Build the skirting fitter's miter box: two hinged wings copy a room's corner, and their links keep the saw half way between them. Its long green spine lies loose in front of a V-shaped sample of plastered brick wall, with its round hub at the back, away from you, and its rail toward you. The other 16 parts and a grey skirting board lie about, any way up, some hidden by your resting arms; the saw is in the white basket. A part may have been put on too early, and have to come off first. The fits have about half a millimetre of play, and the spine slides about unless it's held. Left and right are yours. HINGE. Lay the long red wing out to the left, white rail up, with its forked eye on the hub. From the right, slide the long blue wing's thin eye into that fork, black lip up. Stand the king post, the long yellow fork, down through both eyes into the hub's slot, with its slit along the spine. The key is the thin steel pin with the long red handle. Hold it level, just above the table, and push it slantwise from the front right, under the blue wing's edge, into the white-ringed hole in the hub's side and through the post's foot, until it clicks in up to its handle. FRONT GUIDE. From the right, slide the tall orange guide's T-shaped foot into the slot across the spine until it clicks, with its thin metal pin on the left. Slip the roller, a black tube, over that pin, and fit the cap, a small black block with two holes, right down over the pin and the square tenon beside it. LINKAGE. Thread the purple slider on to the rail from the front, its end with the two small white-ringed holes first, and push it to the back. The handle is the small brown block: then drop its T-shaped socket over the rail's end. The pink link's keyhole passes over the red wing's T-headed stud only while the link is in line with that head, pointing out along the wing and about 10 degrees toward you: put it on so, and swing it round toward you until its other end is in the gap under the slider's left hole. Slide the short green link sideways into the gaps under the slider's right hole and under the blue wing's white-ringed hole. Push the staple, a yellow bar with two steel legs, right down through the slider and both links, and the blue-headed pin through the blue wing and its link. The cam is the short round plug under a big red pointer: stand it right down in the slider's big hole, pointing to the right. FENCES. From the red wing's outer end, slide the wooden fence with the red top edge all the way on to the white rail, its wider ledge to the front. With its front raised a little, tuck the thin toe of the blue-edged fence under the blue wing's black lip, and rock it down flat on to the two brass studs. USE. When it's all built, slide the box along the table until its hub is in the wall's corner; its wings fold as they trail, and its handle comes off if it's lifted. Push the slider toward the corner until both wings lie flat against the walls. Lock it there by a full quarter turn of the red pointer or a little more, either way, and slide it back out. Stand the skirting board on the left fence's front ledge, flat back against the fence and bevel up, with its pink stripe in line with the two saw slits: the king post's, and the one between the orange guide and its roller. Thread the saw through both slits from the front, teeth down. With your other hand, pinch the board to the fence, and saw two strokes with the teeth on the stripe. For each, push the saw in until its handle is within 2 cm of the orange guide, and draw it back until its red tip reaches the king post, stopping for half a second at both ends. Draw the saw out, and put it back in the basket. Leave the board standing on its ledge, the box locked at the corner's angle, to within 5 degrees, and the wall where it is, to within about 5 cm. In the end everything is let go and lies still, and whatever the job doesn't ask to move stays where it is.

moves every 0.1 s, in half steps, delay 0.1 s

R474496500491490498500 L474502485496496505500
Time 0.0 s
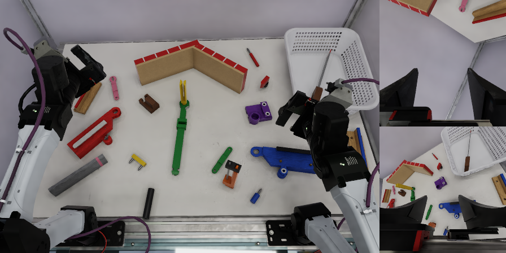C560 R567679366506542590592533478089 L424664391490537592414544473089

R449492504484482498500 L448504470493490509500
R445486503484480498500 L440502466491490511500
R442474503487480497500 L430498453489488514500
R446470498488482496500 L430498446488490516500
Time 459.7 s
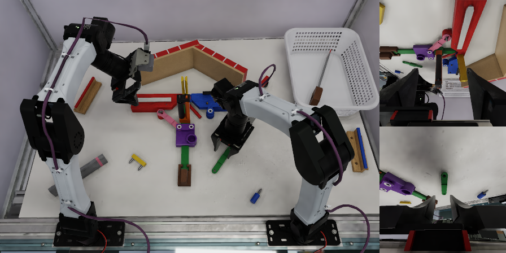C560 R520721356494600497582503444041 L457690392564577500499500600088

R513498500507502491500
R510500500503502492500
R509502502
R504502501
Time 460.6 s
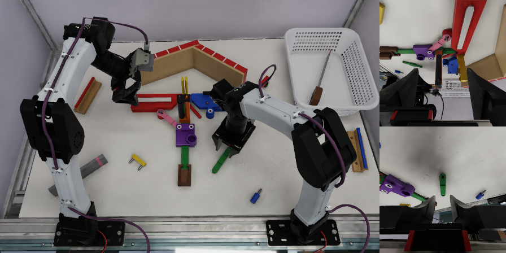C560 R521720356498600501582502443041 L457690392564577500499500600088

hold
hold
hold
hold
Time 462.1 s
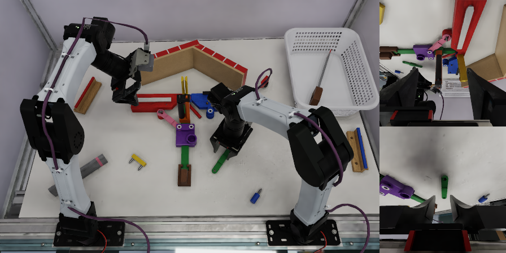C560 R520724356498600502583503444041 L457690392564577500499500600088

R500528490
R501528488
R503528487
R504526485497502498500
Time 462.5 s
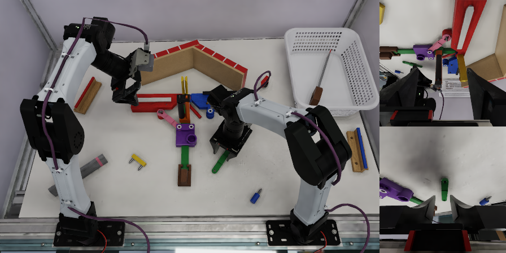C560 R520726356498600502583503444041 L457690392564577500499500600088

R501524486
R501522486
R503520487
R503518487
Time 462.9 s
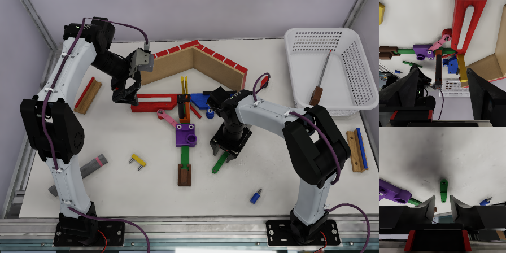C560 R520728355498600501583502444041 L457690392564577500499500600088

R504516488
R503516490
R503516490
R503512490
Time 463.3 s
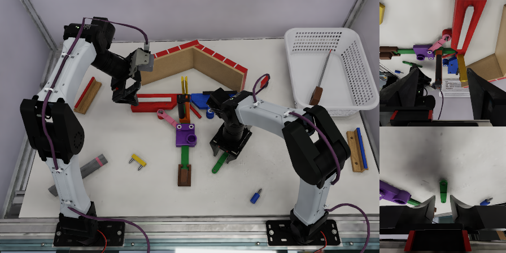C560 R520728355498600501583502444041 L457690392564577500499500600088

R499506494
hold
hold
hold
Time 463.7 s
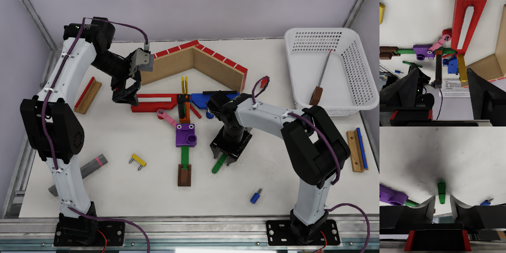C560 R520730354499600501582501443041 L457690392564577500499500600088

hold
hold
R503500500500498500460
R503500500500498500460
R503500500500498500475
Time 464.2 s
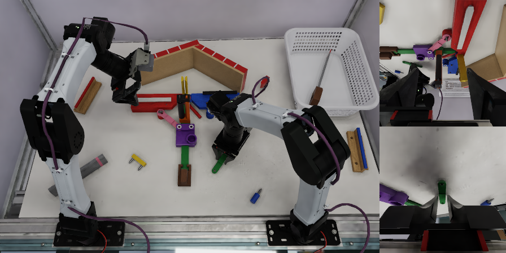C560 R520730354499600501582502443022 L457690392564577500499500600088

R502500501500498500484
R502500501500498500484
R502500501500500500484
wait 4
R500484500
R501468498
R493458515498504499490
R487448533500508500490
R475444564502514501490
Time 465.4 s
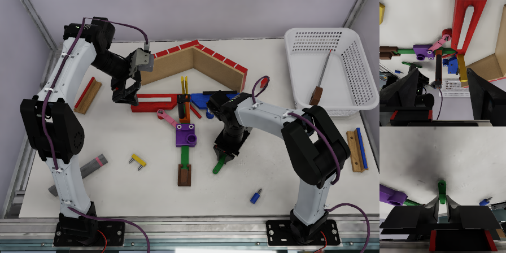C560 R520728354499600500583501444018 L457690392564577500499500600088

R473458578500518500490
R484476563495520496490
R488482564494522495490
R489480563494524495490
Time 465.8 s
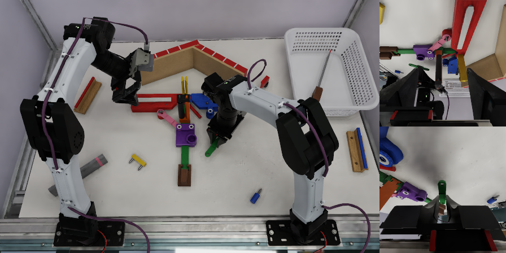C560 R515723365498600502579503439018 L457690392564577500499500600088

R489478560497522498490
R492482559497522498490
R496488548495520496490
R496490545497518498490
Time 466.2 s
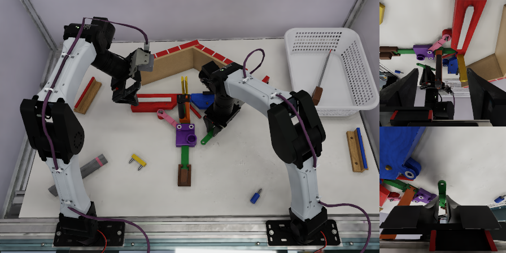C560 R512722375498600501574502433018 L457690392564577500499500600088

R496500532497514498490
R497504518497510498490
R495506514498508499490
R493506515500506497490
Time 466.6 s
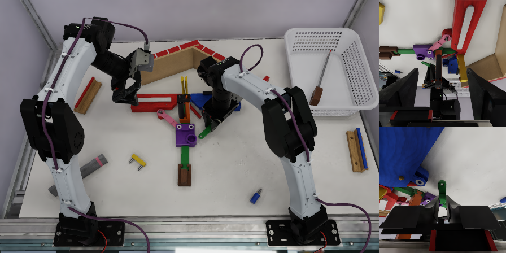C560 R511724379499600500571501430018 L457690392564577500499500600088

R491504515501506498490
R488498519503506500490
R488494519503506500490
R488492521503506500490
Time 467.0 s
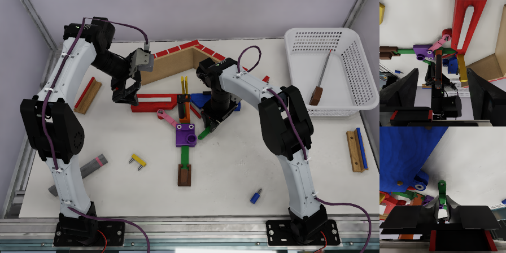C560 R511726380500600499571499429018 L457690392564577500499500600088

R488490521503506500490
R492490514
R497490508
R499490504
